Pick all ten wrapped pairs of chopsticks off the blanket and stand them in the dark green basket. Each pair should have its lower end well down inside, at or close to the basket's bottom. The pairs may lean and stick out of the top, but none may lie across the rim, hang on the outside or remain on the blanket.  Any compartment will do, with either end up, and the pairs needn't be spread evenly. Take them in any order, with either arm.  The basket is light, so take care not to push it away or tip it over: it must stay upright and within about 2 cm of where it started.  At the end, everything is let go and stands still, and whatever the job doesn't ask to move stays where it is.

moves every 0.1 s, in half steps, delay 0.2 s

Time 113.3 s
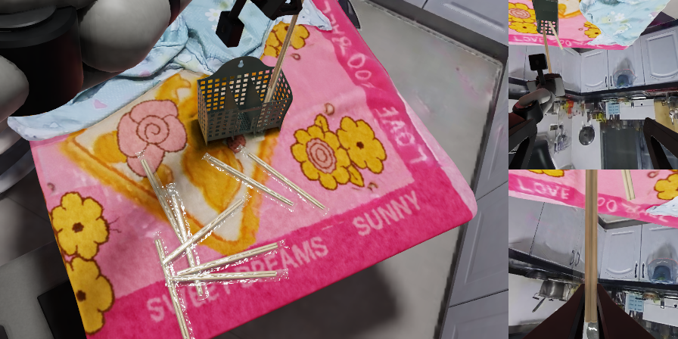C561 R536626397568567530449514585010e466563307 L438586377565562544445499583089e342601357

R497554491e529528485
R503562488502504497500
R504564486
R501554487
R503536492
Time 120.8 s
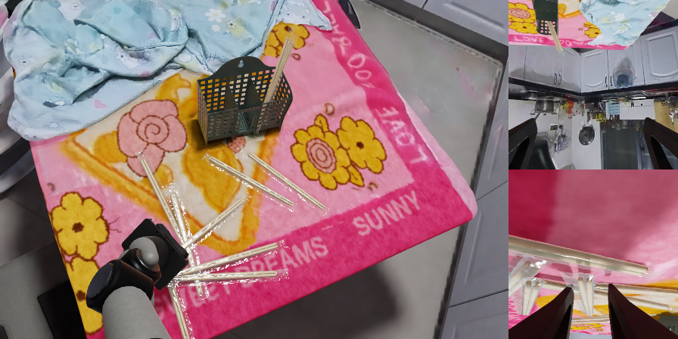C561 R492693310534587535430499572029e495581240 L438586377565562544445499583089e342601357

R501506498498500499495
R502502501500500500495
R501500503501500498492
R501500503501500498492
R499502502500500500492
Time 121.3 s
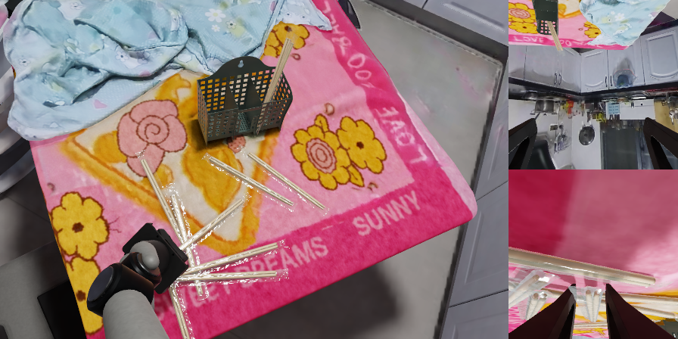C561 R492695309535588533431500572023e495582239 L438586377565562544445499583089e342601357

R499502502500500500492
R501500503500500500493
R501500503500500500495
R501500503500500500495
R501500503500500500495
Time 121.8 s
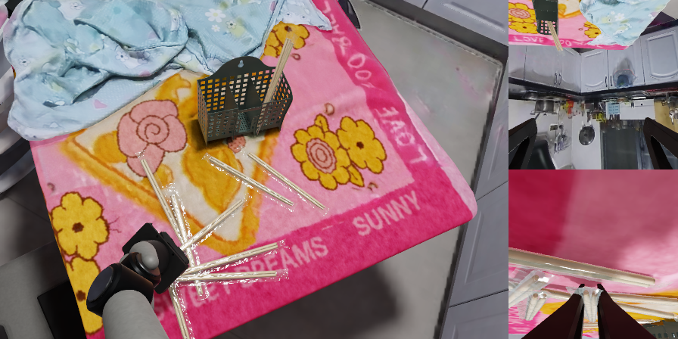C561 R492695309535588533431500572010e495582239 L438586377565562544445499583089e342601357

R501500503500500500495
R502474501500500500506
R503448499
R505432508499510509500
R511434512496522517500
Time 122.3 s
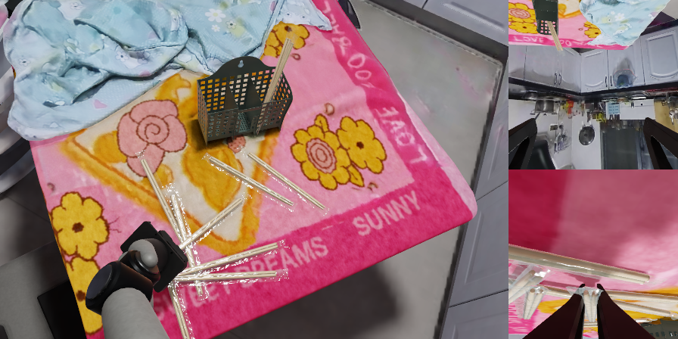C561 R491692310534588534430499572009e495581239 L438586377565562544445499583089e342601357

R514428530496528521500
R511424543495530523500
R509424549495530526500e503482495
R507426552497528527500e506492499
R506430554497528527500
